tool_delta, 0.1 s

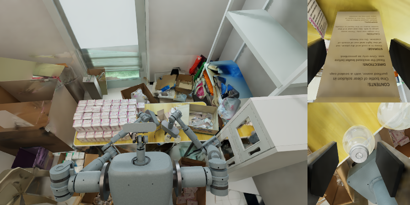R 143 1309 523, 0 100 0, 77 0 -63, 48. L 72 1347 687, 54 81 24, -40 0 92, 81. Camera 1415, 1 83 55, 100 -1 0

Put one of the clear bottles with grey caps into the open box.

R500500501500500500494 L500500500500500500495
